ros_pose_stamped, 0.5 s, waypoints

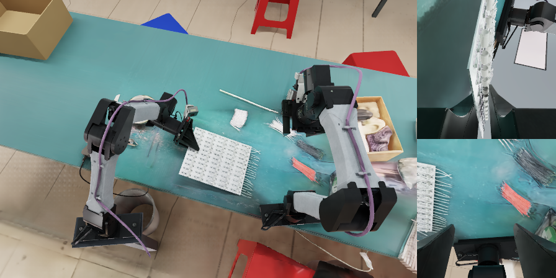R 221 -323 194, 33 -2 -94, -8 -100 0, 71. L 258 2 54, -41 -86 -29, -11 -27 96, 9. Camera -145 -23 902, 46 -2 -89, -7 -100 -1
right_pose: {position: {x: 0.2211, y: -0.3226, z: 0.1942}, orientation: {x: 0.985, y: -0.042, z: 0.166, w: 0.005}}
right_gripper: {position: 0.0714}
left_pose: {position: {x: 0.2577, y: 0.0017, z: 0.0538}, orientation: {x: 0.785, y: -0.173, z: -0.135, w: 0.580}}
left_gripper: {position: 0.0090}

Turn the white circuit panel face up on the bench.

right_pose: {position: {x: 0.2212, y: -0.3226, z: 0.1943}, orientation: {x: 0.985, y: -0.041, z: 0.167, w: 0.005}}
right_gripper: {position: 0.0725}
left_pose: {position: {x: 0.2546, y: 0.0204, z: 0.0229}, orientation: {x: 0.836, y: -0.180, z: -0.119, w: 0.505}}
left_gripper: {position: 0.0300}
